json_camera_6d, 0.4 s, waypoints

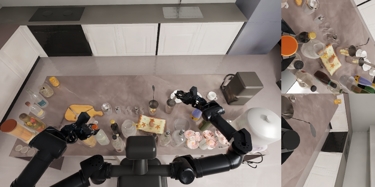R 292 2 1163, -66 -36 66, 70 -61 37, 28. L -275 215 895, 47 6 88, 70 59 -41, 30. Camera 1297, -1 -57 -82
{"right": {"position": [0.292, 0.002, 1.163], "rotation": [-0.267, -0.708, -0.654, 0.704, -0.607, 0.370], "gripper": 0.028}, "left": {"position": [-0.275, 0.215, 0.895], "rotation": [0.545, -0.804, -0.236, 0.696, 0.591, -0.408], "gripper": 0.030}}

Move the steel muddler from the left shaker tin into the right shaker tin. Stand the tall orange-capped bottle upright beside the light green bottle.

{"right": {"position": [0.292, 0.027, 1.196], "rotation": [-0.256, -0.709, -0.657, 0.703, -0.603, 0.377], "gripper": 0.000}, "left": {"position": [-0.273, 0.254, 0.947], "rotation": [0.543, -0.807, -0.234, 0.694, 0.588, -0.416], "gripper": 0.000}}
